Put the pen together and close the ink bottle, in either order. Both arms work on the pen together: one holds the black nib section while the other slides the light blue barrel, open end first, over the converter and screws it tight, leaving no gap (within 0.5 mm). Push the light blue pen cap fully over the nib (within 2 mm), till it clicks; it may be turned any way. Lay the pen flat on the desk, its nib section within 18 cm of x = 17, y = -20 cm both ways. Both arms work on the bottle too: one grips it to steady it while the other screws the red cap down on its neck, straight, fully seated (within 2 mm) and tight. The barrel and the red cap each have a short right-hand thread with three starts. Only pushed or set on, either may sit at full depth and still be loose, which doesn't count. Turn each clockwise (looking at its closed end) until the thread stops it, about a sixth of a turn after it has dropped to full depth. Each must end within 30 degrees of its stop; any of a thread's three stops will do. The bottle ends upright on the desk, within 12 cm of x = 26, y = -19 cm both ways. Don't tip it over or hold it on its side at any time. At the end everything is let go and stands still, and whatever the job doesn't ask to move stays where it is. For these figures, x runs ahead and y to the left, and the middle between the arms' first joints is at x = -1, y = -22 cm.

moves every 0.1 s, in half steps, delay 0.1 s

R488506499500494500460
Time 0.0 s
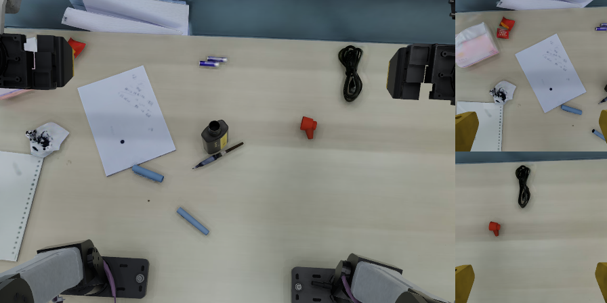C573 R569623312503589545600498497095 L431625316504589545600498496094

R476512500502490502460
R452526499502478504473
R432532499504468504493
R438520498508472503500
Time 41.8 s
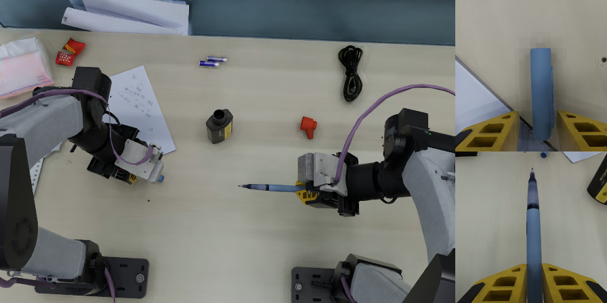C573 R530675285424565503503500600010 L455700299534593487464500407028

L507508491498500498472
L507506491498500498472
L502496484496500500485
L500484484496500500485
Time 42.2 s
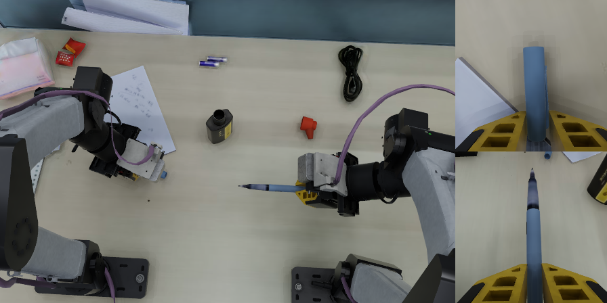C573 R530675284424565502503500600010 L456700300535593489464502407016

L506464483492498501485
L512444483488498503490
L527432485480492504490
L537430488477486506490
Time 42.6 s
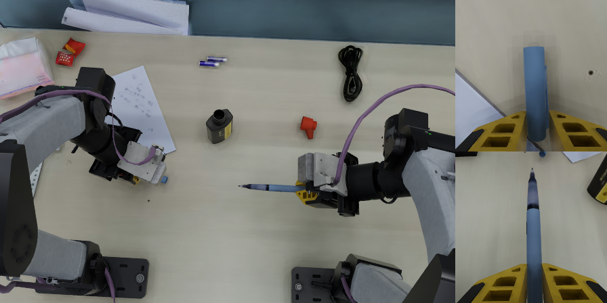C573 R530675284424565502503500600010 L457697297534592483464497407016

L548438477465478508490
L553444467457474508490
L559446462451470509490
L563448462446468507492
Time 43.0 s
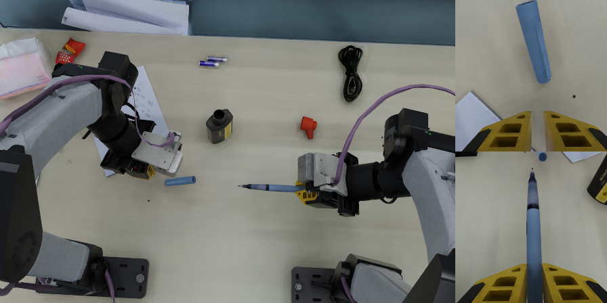C573 R530675284424565502503500600010 L465688295531591473470482406004

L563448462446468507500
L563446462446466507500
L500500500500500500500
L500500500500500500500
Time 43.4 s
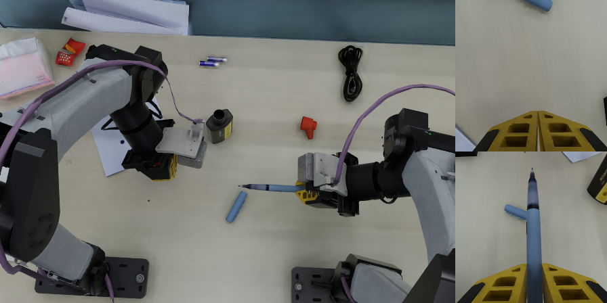C573 R530675284424565502503500600010 L474684290531584456482460410000

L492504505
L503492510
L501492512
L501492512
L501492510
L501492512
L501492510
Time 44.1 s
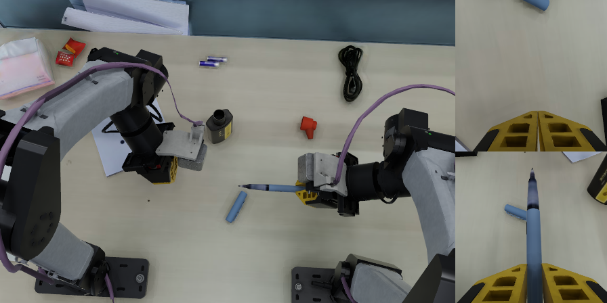C573 R530675284424565502503500600010 L473685290531584456482459410000

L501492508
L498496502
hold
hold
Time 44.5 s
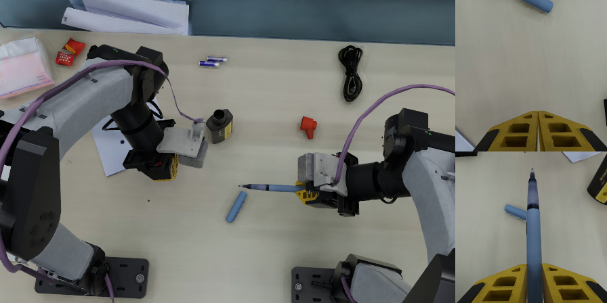C573 R530675284424565502503500600010 L474684291532585457482461410000

hold
R499500512 L504498496502496498539
R500500522 L508498495504492498539
R502500538 L515500488508480495525
R503500554 L523506484511470493500
R501498552 L530510479513462491500
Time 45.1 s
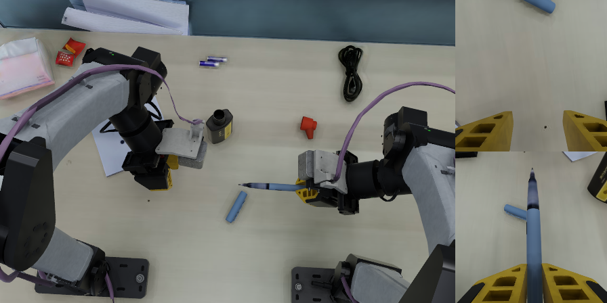C573 R530676286423564501503502600010 L474684290533586461486464408039

R500498542506500497491 L539510486517456488500
R499496528506500499490 L543512492519450486500
R500496524 L546512497521448486500
R500498520 L546512501521446486500
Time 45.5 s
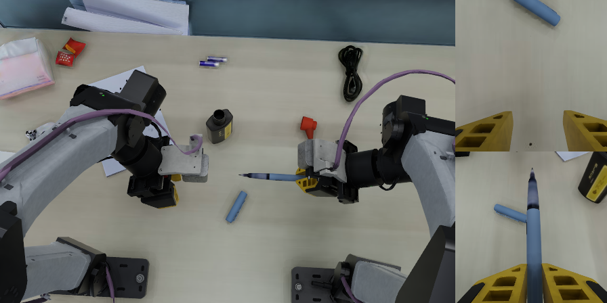C573 R530676290424565502503501600010 L476685284540589476502473404039

R500498520 L547510505521444484500
R500496520 L545510508523442486500
R500496518 L541510512523440486500
R500496516 L540506516525438485500
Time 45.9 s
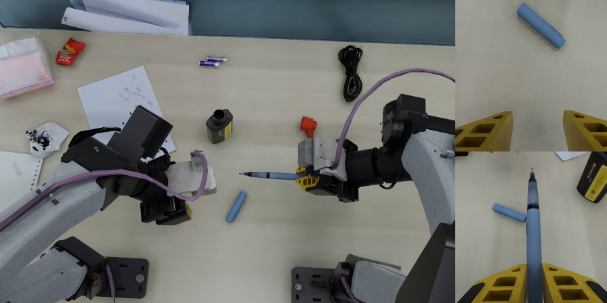C573 R530676290424565502503501600010 L481687280547588495522482404039

R499498510 L538504520527436485500
R498498504 L538502520527436485500
L538500522526434483500
L537498525526432481500
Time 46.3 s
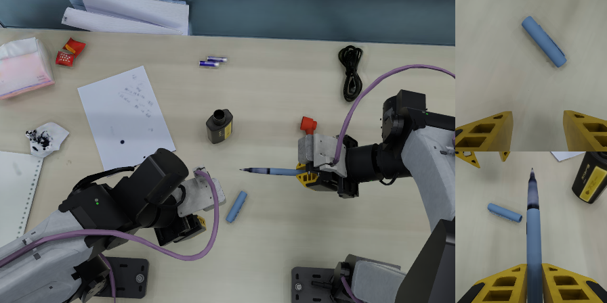C573 R530676292424565503503499600010 L486689276548586515541492409039

L537494525528430479500
L538490522528430475500
L538488520527430473500
L527488527522442476500
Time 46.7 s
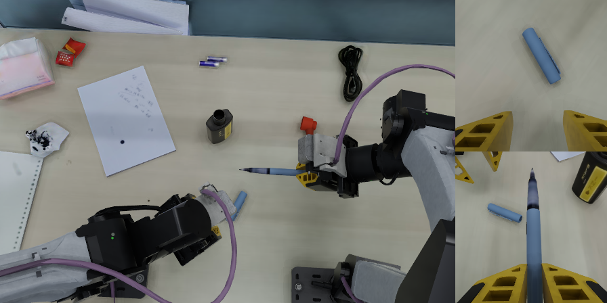C573 R530676292424565503503499600010 L491690273545582534559501420039

L523488528522444476500
L523484526522448474500
L527486513520456476500
L529480513520458474500
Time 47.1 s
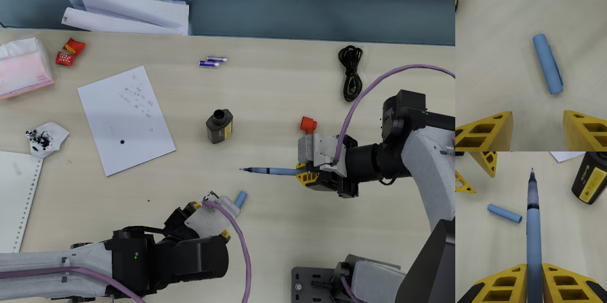C573 R530675292424565503503499600010 L493692272538578549574506433039

L534474515520460474500
L535474513518462474500
L529476511516468476500
L523480512514470479500
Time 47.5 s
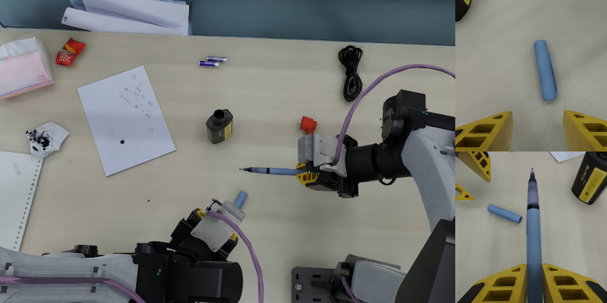C573 R530675292424565503503499600010 L496692272534573559582507444039

L517484510514474481500
L513486511513480485500
L509488511511484487500
L507486513509488489500
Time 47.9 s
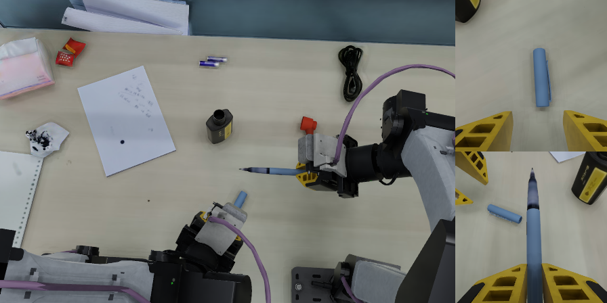C573 R530675292424565503503499600010 L497691271532570564587505451039

L509488511507492491500
L509490509507494491500
L509490509507494491500
L511490507505496491500
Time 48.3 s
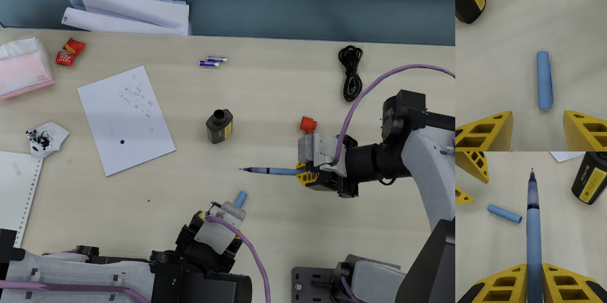C573 R530675292424565503503499600010 L497691272531569566589505454039

L511492505503496494500
L508494501
L504498500
hold
